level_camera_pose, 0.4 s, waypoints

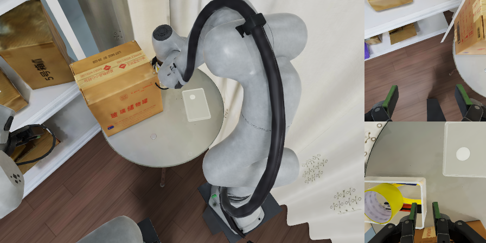R -47 897 717, 6 97 22, 20 20 -96, 30. L -429 581 250, -24 87 42, 86 -1 50, 90. Camera 988, 0 88 47, 100 0 0
R488724429506597522520520404030 L393645313476587542586499550090

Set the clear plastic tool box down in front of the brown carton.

R489736433506597522520521404030
